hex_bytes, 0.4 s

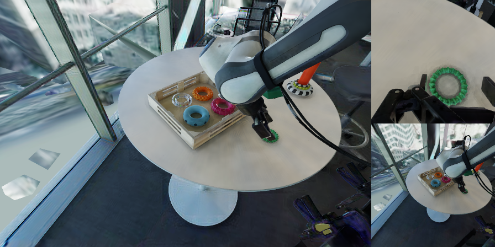R 289 443 392, 68 71 -18, -23 -3 -97, 79. Camera 479, 1 73 69, 100 -1 0

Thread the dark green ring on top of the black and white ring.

7F98088018147F27FE19A
